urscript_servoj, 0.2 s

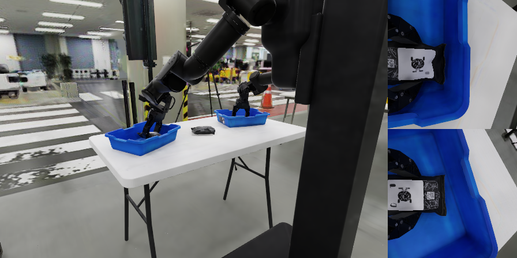R joints -43 -25 29 -47 -85 40 -51, 579 -359 20, 30 -22 -93, -58 -81 0, 65. L joints -43 21 -27 -49 74 49 44, 589 308 19, 34 16 -93, 40 -92 -1, 69. Camera -535 808 403, 79 -55 -27, -57 -82 0
servoj([-0.7462, -0.4290, 0.5084, -0.8124, -1.4817, 0.6944, -0.8846]) # right
rq_move(94) # right
servoj([-0.7558, 0.3739, -0.4745, -0.8474, 1.2974, 0.8559, 0.7766]) # left
rq_move(86) # left

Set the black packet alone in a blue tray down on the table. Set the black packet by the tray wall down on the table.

servoj([-0.7202, -0.4597, 0.4686, -0.9167, -1.5431, 0.7253, -0.9854]) # right
rq_move(196) # right
servoj([-0.7414, 0.3803, -0.4624, -0.8824, 1.3136, 0.8656, 0.8037]) # left
rq_move(187) # left
